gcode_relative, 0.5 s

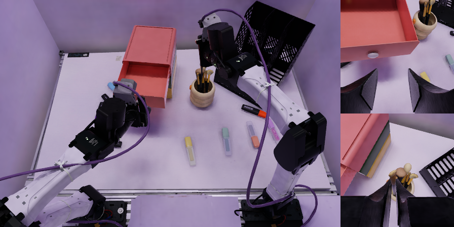R 466 -77 287, 86 27 -44, 30 -95 1, 6. L 283 131 233, 88 -35 -33, -31 -94 17, 48. Camera -184 20 942, 53 2 -85, -1 -100 -3

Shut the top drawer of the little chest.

T1 G91 G1 X4.0 Y3.6 Z-27.7 A-0.2 B1.2 C1.0 S0.0
T2 G91 G1 X13.1 Y-4.6 Z-11.2 A2.9 B0.0 C0.7 S49.8
